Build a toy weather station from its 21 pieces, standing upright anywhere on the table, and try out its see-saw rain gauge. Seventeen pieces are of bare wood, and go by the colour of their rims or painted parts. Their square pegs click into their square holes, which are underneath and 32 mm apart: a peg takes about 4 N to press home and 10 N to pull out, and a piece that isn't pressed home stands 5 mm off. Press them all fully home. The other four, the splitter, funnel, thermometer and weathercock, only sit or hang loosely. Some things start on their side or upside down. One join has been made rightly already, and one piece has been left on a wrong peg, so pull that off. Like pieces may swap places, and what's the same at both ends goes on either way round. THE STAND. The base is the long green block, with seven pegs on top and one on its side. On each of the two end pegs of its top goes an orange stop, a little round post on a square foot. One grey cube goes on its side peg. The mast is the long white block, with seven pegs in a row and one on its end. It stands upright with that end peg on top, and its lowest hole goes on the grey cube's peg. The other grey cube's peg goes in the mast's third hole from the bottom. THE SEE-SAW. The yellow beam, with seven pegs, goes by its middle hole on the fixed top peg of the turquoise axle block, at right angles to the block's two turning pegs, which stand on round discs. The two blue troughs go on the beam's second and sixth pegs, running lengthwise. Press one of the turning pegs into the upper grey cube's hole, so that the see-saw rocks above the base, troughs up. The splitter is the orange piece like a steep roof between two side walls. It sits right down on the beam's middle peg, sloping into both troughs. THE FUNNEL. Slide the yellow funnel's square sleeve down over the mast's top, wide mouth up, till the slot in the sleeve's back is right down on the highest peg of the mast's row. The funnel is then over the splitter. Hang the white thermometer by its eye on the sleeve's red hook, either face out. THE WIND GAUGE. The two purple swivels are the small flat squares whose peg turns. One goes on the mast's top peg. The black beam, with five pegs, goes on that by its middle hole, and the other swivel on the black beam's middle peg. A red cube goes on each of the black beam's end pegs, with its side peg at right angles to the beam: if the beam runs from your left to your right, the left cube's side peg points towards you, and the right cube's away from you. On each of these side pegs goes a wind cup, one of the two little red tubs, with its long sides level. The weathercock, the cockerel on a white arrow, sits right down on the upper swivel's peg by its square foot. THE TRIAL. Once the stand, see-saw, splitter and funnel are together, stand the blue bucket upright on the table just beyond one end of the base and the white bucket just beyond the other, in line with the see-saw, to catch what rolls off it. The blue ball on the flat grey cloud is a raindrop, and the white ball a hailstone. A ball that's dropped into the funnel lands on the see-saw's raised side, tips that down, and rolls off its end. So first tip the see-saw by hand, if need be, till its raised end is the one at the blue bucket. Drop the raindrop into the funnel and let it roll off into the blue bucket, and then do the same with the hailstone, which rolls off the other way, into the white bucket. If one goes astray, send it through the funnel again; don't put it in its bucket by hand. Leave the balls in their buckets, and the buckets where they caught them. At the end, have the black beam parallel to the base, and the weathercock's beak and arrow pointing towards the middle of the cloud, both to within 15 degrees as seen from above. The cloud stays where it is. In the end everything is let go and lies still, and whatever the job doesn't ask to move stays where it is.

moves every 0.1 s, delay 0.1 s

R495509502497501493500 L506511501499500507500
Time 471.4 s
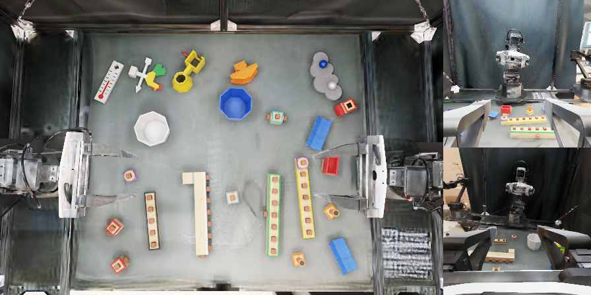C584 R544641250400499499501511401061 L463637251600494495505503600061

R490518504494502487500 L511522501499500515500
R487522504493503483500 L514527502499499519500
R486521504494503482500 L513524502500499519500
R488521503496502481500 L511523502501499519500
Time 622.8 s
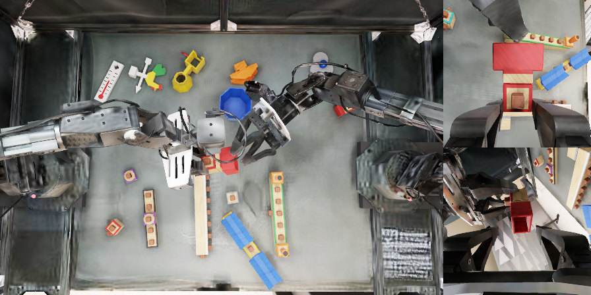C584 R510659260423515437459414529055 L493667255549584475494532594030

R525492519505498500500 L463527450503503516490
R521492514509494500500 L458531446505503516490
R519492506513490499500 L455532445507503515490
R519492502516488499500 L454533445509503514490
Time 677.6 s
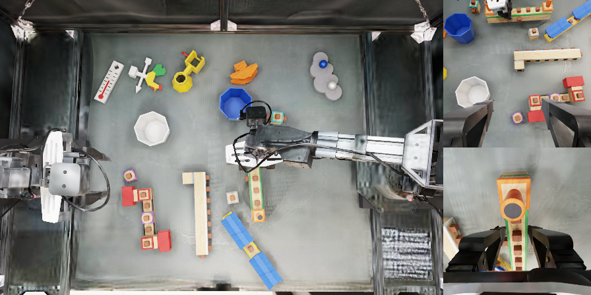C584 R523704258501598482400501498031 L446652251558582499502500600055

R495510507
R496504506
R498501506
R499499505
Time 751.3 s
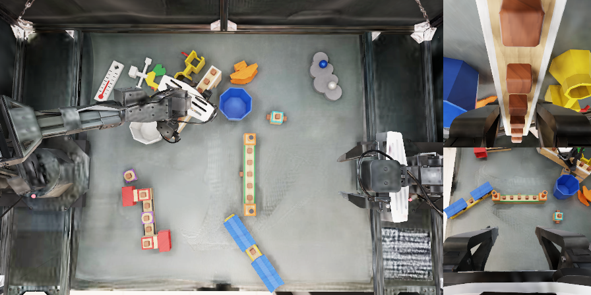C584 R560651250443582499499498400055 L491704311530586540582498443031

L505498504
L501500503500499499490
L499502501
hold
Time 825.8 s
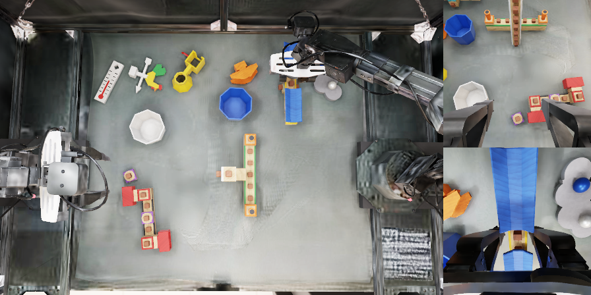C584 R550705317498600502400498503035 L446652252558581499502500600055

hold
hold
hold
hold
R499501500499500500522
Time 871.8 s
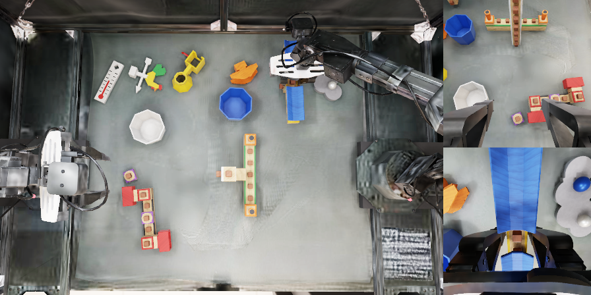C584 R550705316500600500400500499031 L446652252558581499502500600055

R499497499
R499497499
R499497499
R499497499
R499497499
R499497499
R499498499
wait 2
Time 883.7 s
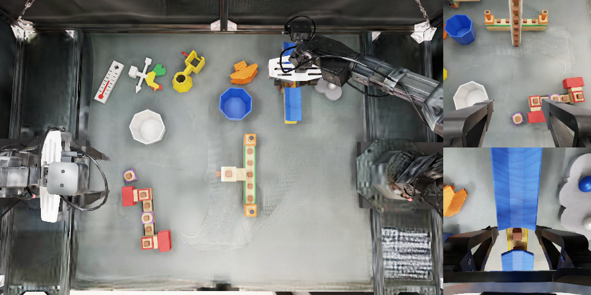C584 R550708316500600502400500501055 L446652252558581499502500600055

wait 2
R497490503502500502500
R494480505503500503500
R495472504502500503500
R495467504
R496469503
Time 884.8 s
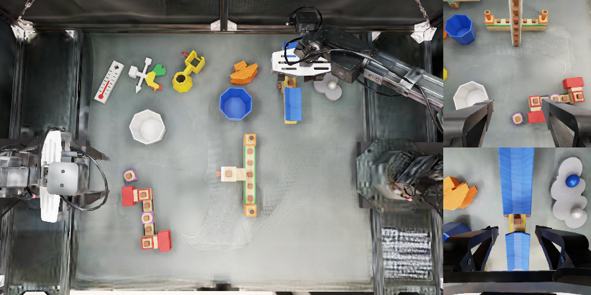C584 R550696315499600501400499501055 L446652252558581499502500600055

R500505502
R499505502
R500505502
R501503501
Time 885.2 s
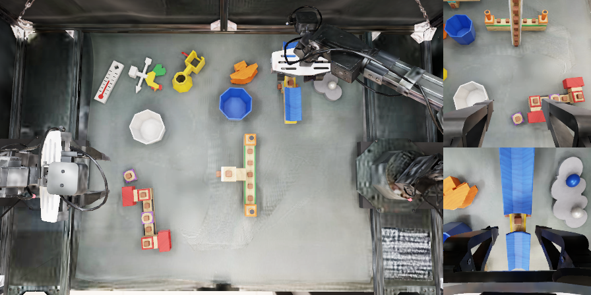C584 R550697315499600501400499501055 L446652252558581499502500600055

R501502501
R502502501
R502502501
R502502501
R501501501
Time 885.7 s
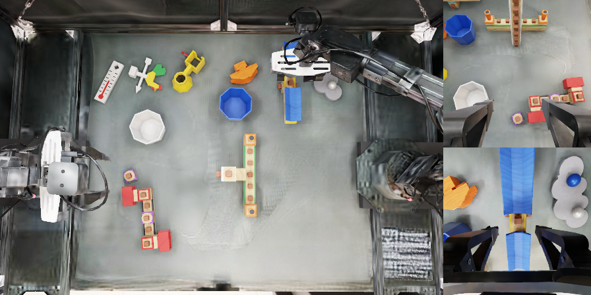C584 R550697315499600501400499502055 L446652252558581499502500600055

R501501501
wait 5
R500508501499499499500
R500516502
R500524502
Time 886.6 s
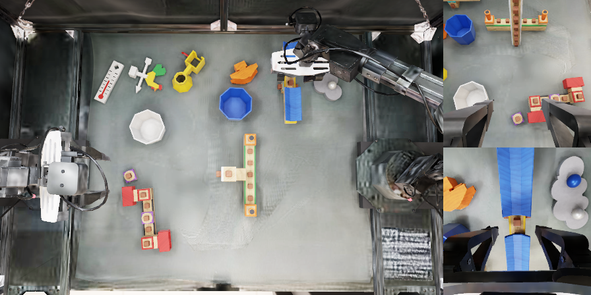C584 R550699315500600500400500501055 L446652252558581499502500600055

R500527503500499500500
R500523501
R500516501
R500508500500500500462
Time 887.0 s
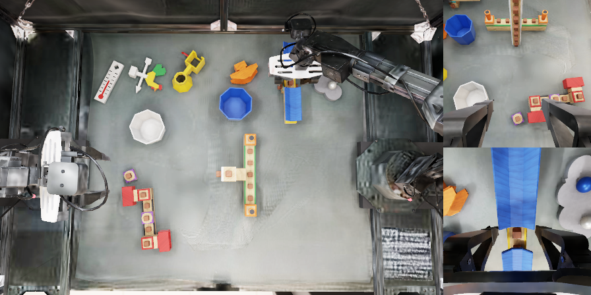C584 R550707316500600500400500500055 L446652252558581499502500600055

R500504500500500500462
R500500500500500500476
R500500500500500500487
R500500500500500500487
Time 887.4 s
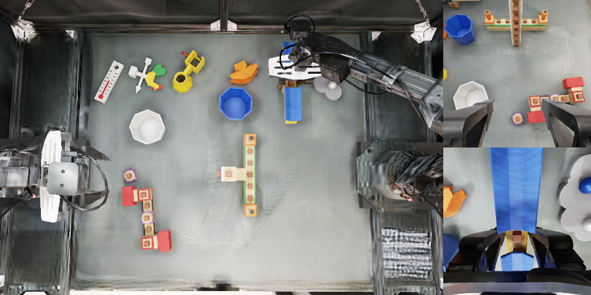C584 R550709316500600499400500500031 L446652252558581499502500600055

R500500500500500500487
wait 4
R497489503501500502490
R494478506503500503490
R494470504503500503490
R494464504503499503490
R498480499501499501490
R500497496499499500490
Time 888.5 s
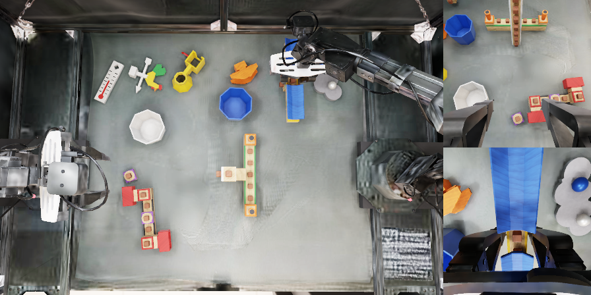C584 R550703316499600500400499500031 L446652252558581499502500600055

R499506497
R499510497
R499507499
R499503499
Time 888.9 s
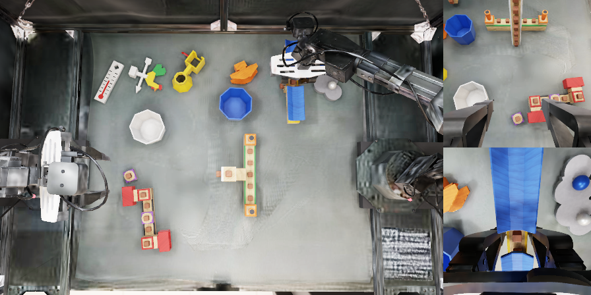C584 R551704315499600499400499500031 L446652252558581499502500600055

hold
R498499499
R499499499
R499499499
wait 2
R499502500501500500490
R498505499
R498507500502500500490
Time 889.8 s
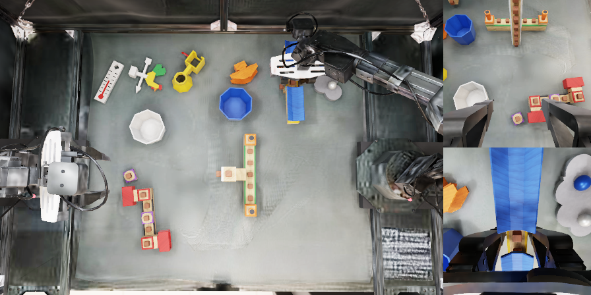C584 R551705315499600499400499500031 L446652252558581499502500600055

R497509499
R498509499
R498508499
R499505499
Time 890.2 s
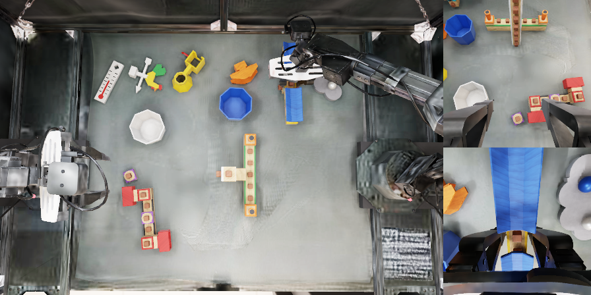C584 R550708315499600501400499499031 L446652252558581499502500600055

R499502498
R499501499
R499501499
R499501499
R499501499
hold
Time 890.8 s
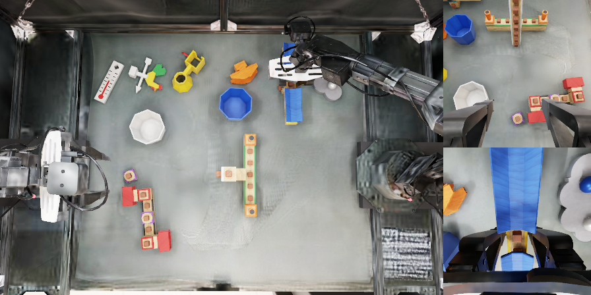C584 R550708315499600501400499499031 L446652252558581499502500600055

hold
hold
R499500499501500500525
R499500499501500500525
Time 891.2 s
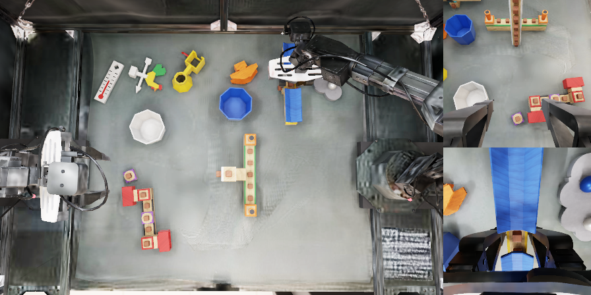C584 R550709315499600501400499500034 L446652252558581499502500600055

R500500499500500500518
hold
hold
hold
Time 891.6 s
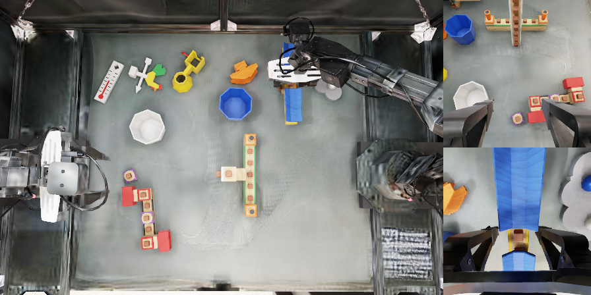C584 R550709315499600501400499499055 L446652252558581499502500600055

hold
R498490504501500501500
R494479506503500502500
R494470506503500503500
R494465506503500503500
R497468505501501502500
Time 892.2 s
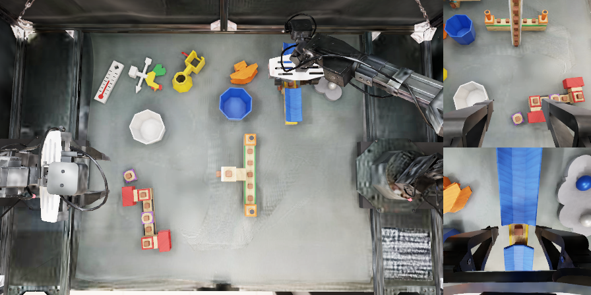C584 R549704315499600502400499499055 L446652252558581499502500600055

R499471503
R499478503500501501500
R500483504500501500500
R501495503499501500500
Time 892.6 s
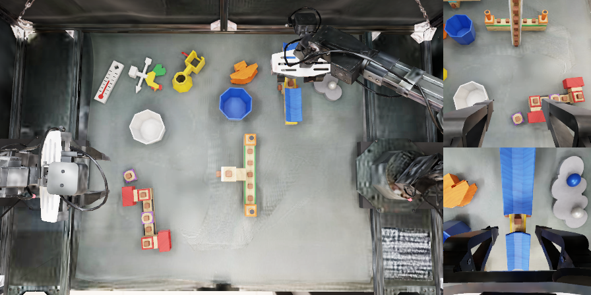C584 R550697314500600500400500500055 L446652252558581499502500600055

R501505503
R500505504
R501505502
R501503502
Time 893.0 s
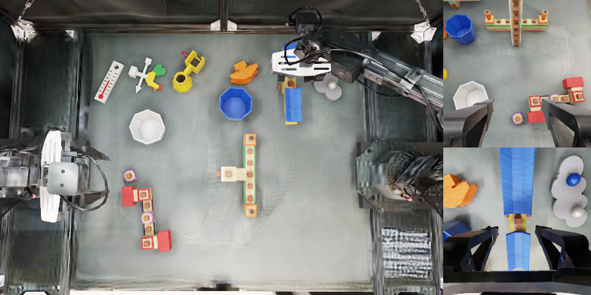C584 R550697314499600500400499501055 L446652252558581499502500600055

R502503502
R501502502
R502502502
R501502502
hold
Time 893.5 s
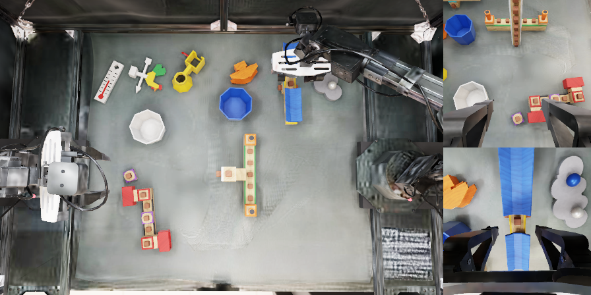C584 R550697315499600500400499501055 L446652252558581499502500600055

hold
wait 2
R500507500
R499516501
R499523501
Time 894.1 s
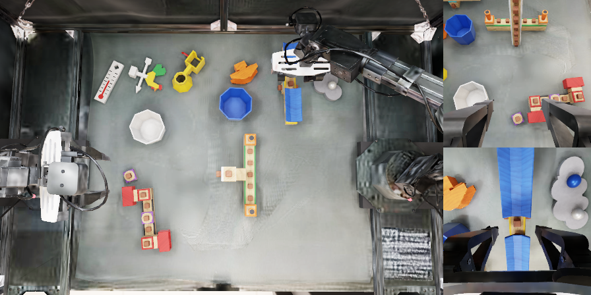C584 R550699315499600500400499501055 L446652252558581499502500600055

R500527501499499499500
R501522500
R501517500
R501509500500500500462
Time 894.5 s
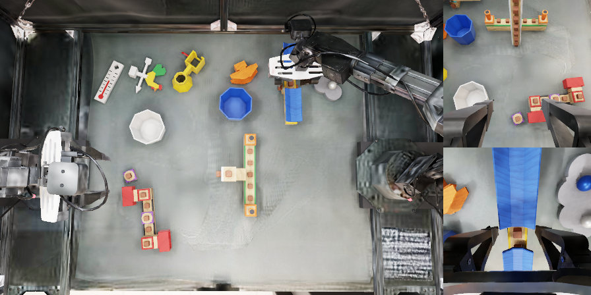C584 R550707315500600500400500500055 L446652252558581499502500600055

R500504499500500500462
R500501500500500500476
R500500500500500500487
R500500500500500500487
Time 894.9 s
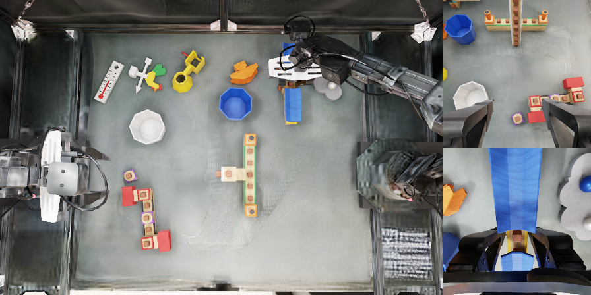C584 R550708315500600500400500500031 L446652252558581499502500600055

R500500500500500500487
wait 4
R497489502501500501490
R494479505503500503490
R494470505503500503490
R494464505503500503490
R498480501501499501490
R501497498499499499490
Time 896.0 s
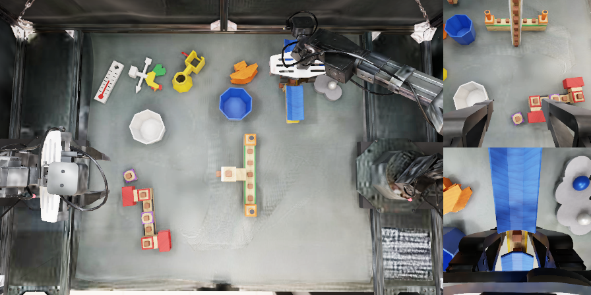C584 R550703315499600500400499500031 L446652252558581499502500600055

R500505499
R499508500
R499506500
R499502499
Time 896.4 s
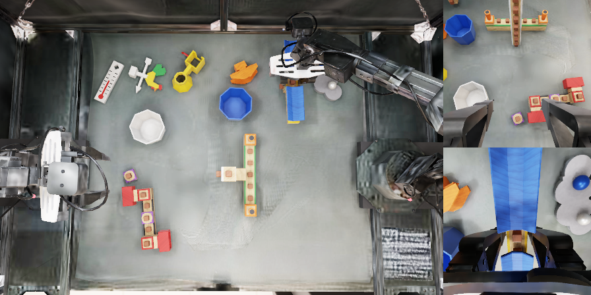C584 R550704315500600499400500499031 L446652252558581499502500600055

hold
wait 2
R499502499501500501490
R499505500502501501490
R498507500503501501490
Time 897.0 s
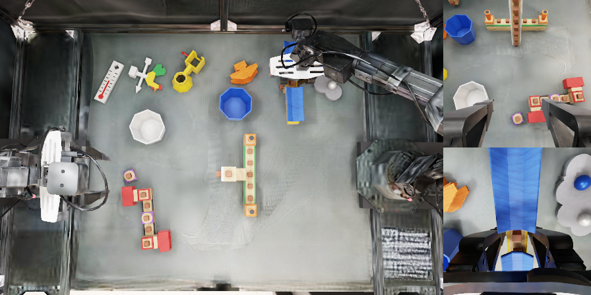C584 R550705315500600499400500499031 L446652252558581499502500600055

R498507500
R499507499
R498508498
R498505498
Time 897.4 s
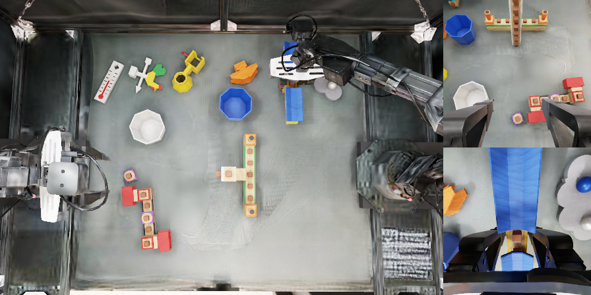C584 R551708316499600502400499500031 L446652252558581499502500600055

R498502498
R498501498
R498501498
R498501498
R499501498
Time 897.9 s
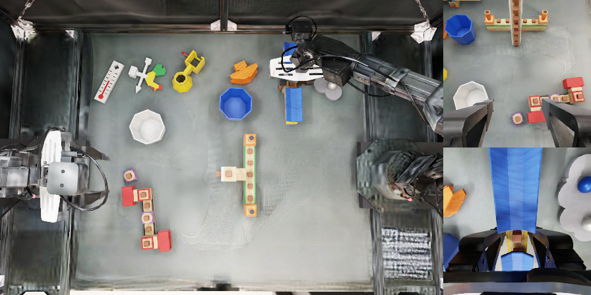C584 R551708316499600502400499500031 L446652252558581499502500600055

R498501498
R498501499
R499501498
R499501498
R498501499
R498501499
R499501498
R499501498500500501525
R498501499500500501525
R498500499500500500518
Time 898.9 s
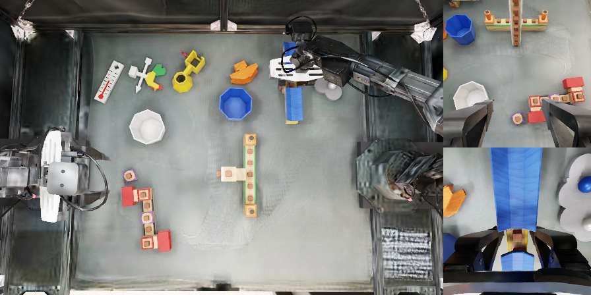C584 R550709316499600502400499501045 L446652252558581499502500600055

hold
hold
hold
hold
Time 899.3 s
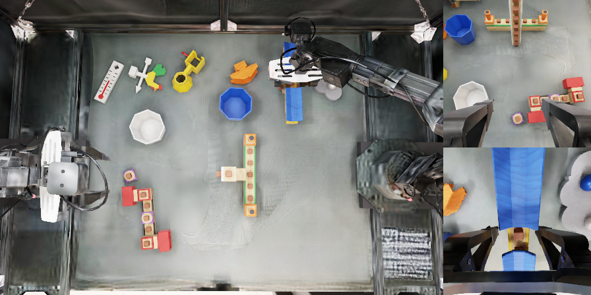C584 R550709315499600502400499500055 L446652252558581499502500600055

R497489504502500502500
R494479507503500503500
R494469506503500503500
R496465505502500503500
R499468503501500501500
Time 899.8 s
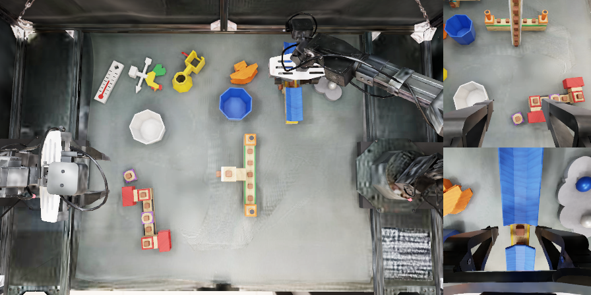C584 R549705316498600503400498500055 L446652252558581499502500600055

R501472502500501501500
R502478502499501500500
R501482502499501500500
R502495502
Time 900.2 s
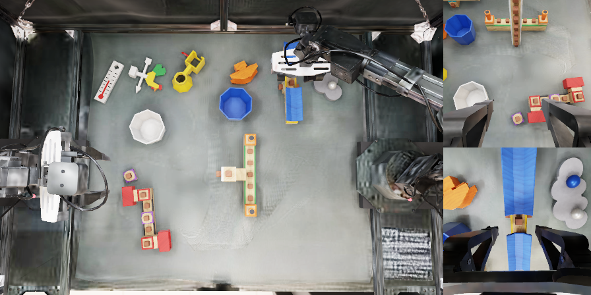C584 R550697315499600501400499501055 L446652252558581499502500600055

R502505502499501500500
R502505502
R503504501
R503502502
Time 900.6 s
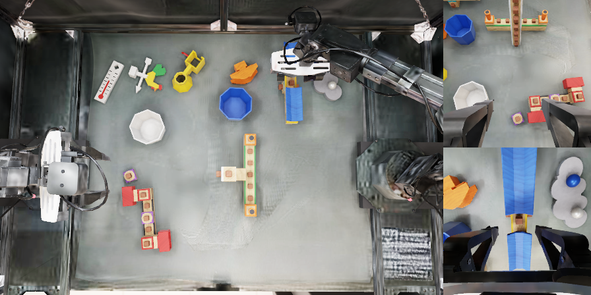C584 R550697315500600500400500501055 L446652252558581499502500600055

R503502502
R503502502
R503501501
R502501500
hold
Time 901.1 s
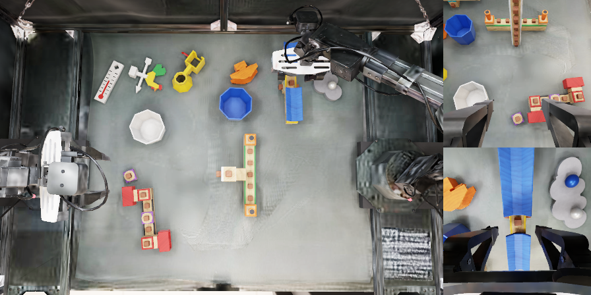C584 R550697315500600500400500502055 L446652252558581499502500600055

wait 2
R500508501
R500516501500499500500
R501524501
R501527502500499500500
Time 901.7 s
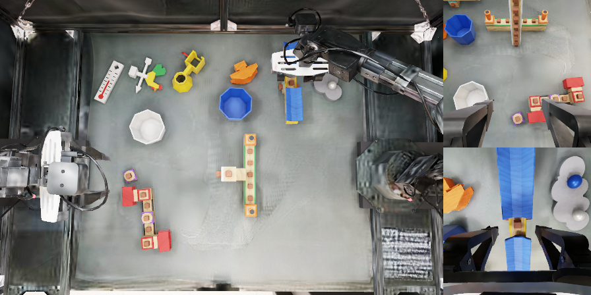C584 R550701315500600500400500501055 L446652252558581499502500600055

R501523501
R500517501
R500509500500499500462
R500504500500499500462
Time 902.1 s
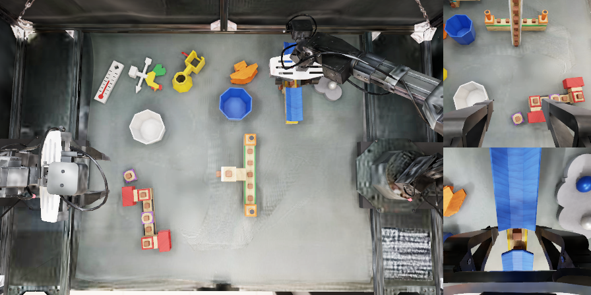C584 R551708316500600500400500501048 L446652252558581499502500600055

R500502500500500500476
R500501500500500500487
R500501500500500500487
R500501500500500500487
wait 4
R498490502501500501490
R495479505503500503490
R494470505503500503490
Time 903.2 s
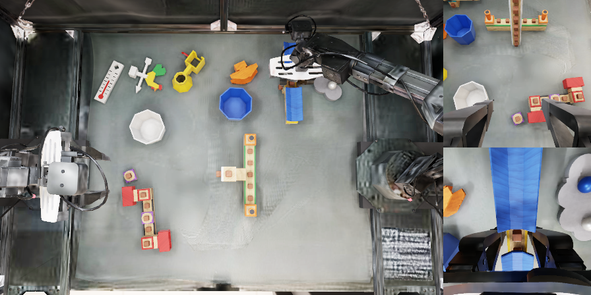C584 R551708316499600500400499500031 L446652252558581499502500600055

R494463504503499503490
R497479500501499501490
R499495496500499499490
R498504497
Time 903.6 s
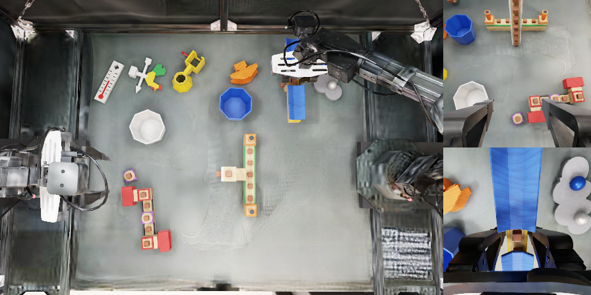C584 R551702316499600500400499500031 L446652252558581499502500600055

R498507498
R498505498
R498501498
R497499498
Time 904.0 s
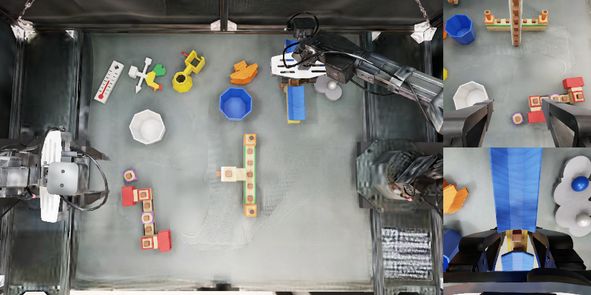C584 R551705316500600500400500500031 L446652252558581499502500600055

R498498498
R498498498
R497498498
R497498498
R498498499
R499498500
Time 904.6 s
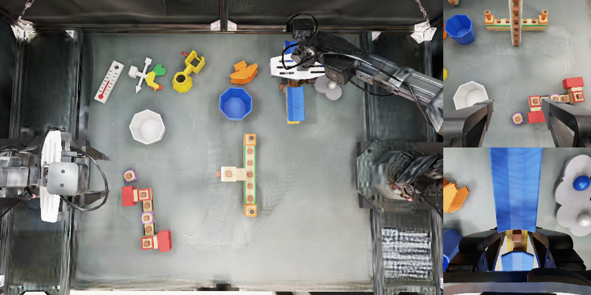C584 R551705315500600500400500499031 L446652252558581499502500600055

R499498501
R499498501
R499498501
R499498500
R499498500
R499498501
R499498502
R499498501
R499501501
R498504502501501501490
R498506501
R498509501
R500510499
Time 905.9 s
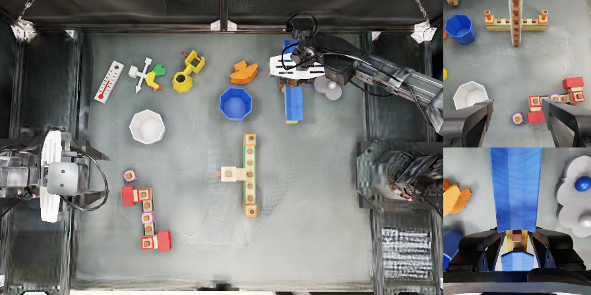C584 R550705316498600502400498500031 L446652252558581499502500600055

R501513498
R502511497
R503510497
R504509496
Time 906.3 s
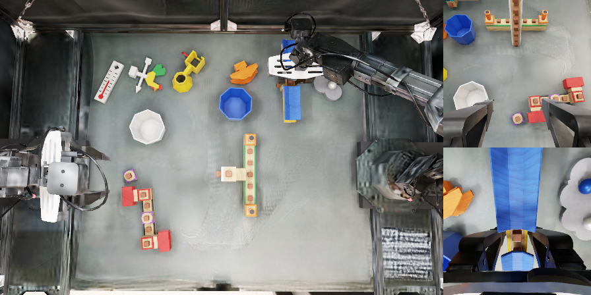C584 R549706316498600503400498500031 L446652252558581499502500600055

R504508496
R504508496
R504508496
R503506497
R502504498
